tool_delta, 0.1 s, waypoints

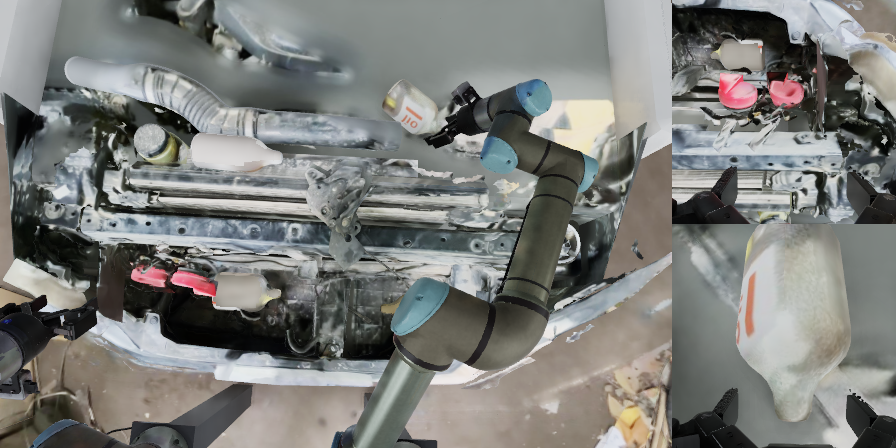R 263 1122 494, -45 88 16, 66 21 72, 88. L -479 820 37, 4 88 47, -100 0 7, 88. Camera 1530, 0 98 21, 100 0 0

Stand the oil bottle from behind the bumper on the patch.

R500500500500500500441
